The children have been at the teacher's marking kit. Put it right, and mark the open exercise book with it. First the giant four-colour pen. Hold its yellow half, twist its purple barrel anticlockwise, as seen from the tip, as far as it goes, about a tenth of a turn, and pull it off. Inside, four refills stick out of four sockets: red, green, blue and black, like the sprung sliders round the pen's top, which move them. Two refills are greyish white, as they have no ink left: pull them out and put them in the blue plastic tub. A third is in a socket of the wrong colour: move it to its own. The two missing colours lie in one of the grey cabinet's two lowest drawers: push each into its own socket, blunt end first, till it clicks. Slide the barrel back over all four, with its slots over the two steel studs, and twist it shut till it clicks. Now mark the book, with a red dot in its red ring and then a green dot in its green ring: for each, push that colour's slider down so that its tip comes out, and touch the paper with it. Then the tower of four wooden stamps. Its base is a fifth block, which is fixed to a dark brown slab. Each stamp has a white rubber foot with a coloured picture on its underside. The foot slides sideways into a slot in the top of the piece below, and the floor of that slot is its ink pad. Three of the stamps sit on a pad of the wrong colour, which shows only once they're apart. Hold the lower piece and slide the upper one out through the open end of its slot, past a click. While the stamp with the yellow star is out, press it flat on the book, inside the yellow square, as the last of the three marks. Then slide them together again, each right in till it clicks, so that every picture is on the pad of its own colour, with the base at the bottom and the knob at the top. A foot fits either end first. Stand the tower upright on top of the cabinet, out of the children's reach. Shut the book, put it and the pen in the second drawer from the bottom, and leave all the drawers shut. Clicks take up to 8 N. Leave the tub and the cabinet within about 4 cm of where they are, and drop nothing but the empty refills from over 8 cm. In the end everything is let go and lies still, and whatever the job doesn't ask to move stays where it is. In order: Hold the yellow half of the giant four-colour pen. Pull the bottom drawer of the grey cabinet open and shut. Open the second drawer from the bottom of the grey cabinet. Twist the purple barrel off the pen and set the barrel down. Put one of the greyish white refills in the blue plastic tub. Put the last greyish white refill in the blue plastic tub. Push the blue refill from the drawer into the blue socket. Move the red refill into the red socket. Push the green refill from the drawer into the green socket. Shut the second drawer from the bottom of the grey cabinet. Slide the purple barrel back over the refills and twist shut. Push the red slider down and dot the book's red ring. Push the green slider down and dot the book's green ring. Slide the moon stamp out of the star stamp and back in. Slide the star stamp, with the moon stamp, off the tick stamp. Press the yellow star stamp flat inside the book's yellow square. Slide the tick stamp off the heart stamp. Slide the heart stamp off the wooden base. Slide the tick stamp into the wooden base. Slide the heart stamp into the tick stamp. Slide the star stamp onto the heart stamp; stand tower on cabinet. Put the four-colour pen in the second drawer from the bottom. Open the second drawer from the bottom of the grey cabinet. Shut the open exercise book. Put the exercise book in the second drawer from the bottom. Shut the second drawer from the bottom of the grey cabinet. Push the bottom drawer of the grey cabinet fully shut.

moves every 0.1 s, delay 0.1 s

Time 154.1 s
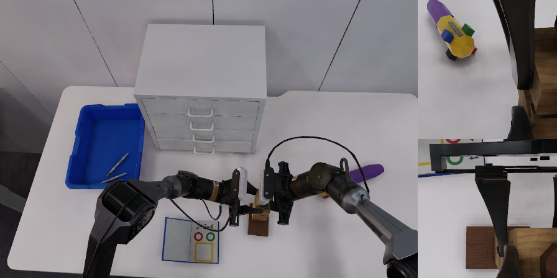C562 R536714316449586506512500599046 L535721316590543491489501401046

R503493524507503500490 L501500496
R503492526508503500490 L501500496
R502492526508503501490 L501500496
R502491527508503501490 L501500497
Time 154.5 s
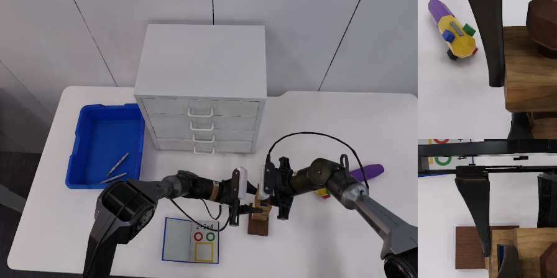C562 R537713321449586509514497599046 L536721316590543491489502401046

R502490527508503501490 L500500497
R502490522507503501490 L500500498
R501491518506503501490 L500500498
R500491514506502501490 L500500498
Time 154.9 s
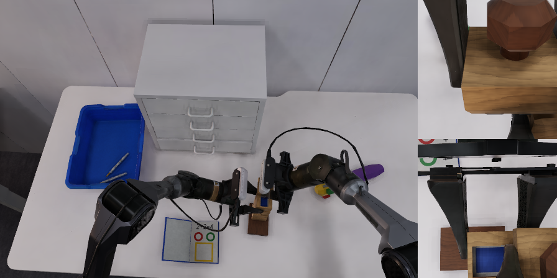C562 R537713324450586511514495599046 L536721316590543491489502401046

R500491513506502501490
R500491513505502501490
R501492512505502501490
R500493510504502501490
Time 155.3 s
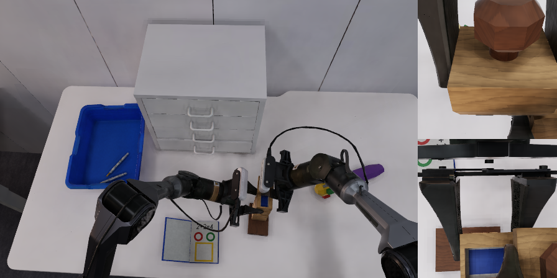C562 R537712325450585514515493599046 L536721315590543490489502401046

R500496505
R501498500 L498501501
R501499498
R501499498
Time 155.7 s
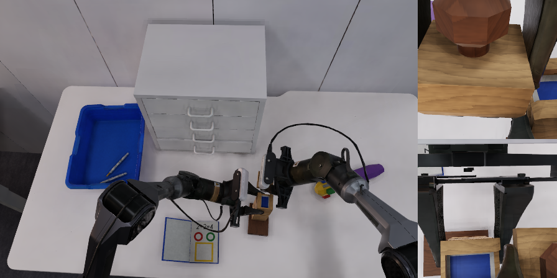C562 R537711328449584517517490598046 L536721315590543490488502401046

R500500498
R500501498
R500501498
R500501498
R500501498
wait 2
R502500499496505504490
R505499500493511508490
R508497503488519515490
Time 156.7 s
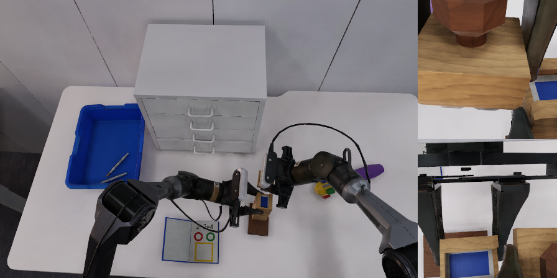C562 R538711328448583518521492598046 L536721315590543490488502401046

R509495504485524520490
R510494505483526524490
R510494506482525526490
R510495507481523527490
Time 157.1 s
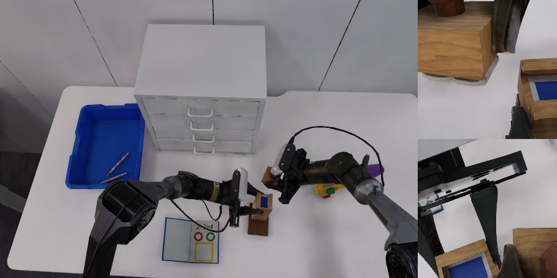C562 R542710330436574522547514587046 L536721315590543490488502401046

R509498507480521528490
R508501507478520528490
R508501508477520528490
R509498510476520528490
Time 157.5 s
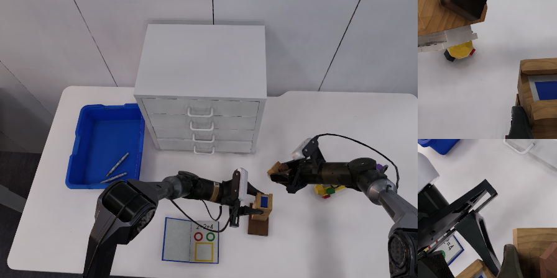C562 R547709333422555529559550564046 L536721315590543490488502401046

R511497512475521528490
R506497507482514520490
R501499502489506511490
R498501498495501505490
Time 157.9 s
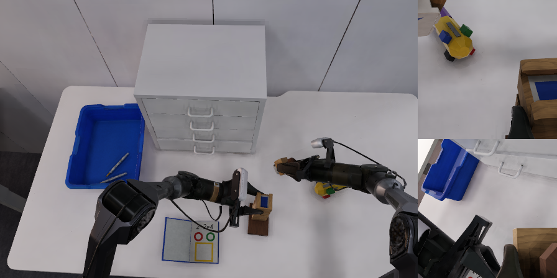C562 R551708337417544536556572541046 L536721315590543490488502401046

R496501496497499503490
R496502496498498503490
R496502496498498503490
R497502497498499502490
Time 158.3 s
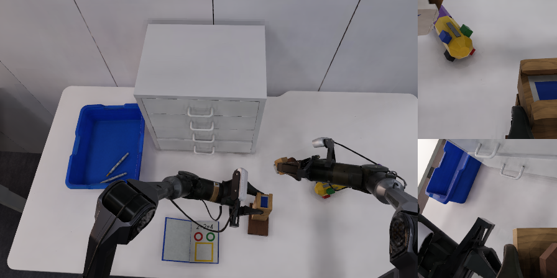C562 R550708336417543535554574539046 L536721315590543490488502401046

R498501498
hold
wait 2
R491504495504494495490
R481508491509489489490
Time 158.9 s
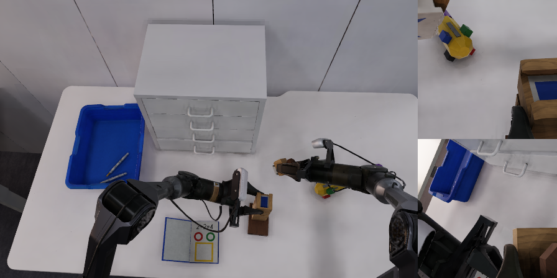C562 R550708336416542534553575539046 L536721315590543490488502401046

R480508491515481481490
R485507493520475474490
R494503498522471471490
R499501502523469471490
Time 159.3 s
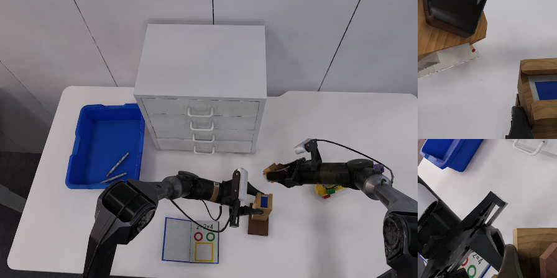C562 R543711332418553521554560559046 L536721315590543490488502401046

R500501502523469471490
R499502502523470472490
R496502503524470473490
R494501504525469474490
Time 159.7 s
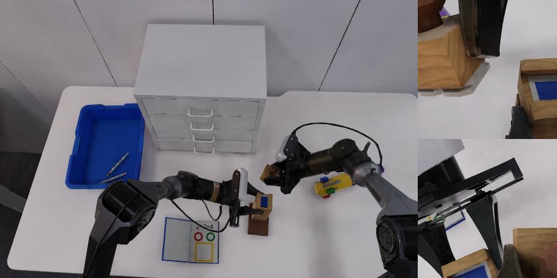C562 R541712331431572506539530587046 L536721315590543490488502401046

R493501502523474479490
R494502499520479484490
R498500502514489491490
R501497506510495495490
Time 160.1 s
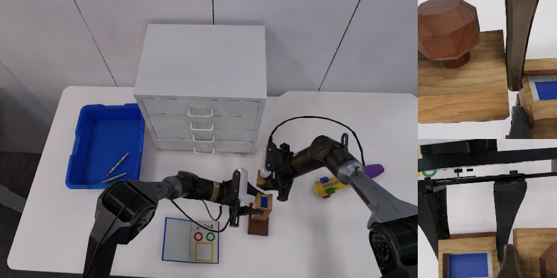C562 R537714329446584501515508599046 L536721315590543490488502401046

R502496508507499498490
R502495508507500498490
R502495508507500499490
R502495508506500499490
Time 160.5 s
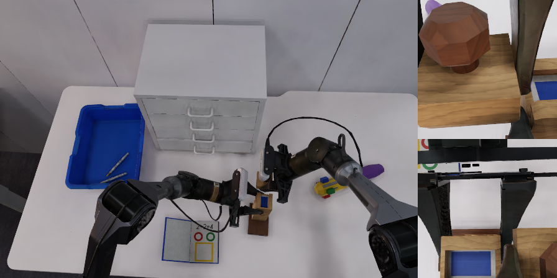C562 R537714329448585502513505599046 L536721315590543490488502401046

R502496506505500499490
R501497504
R500498503
hold
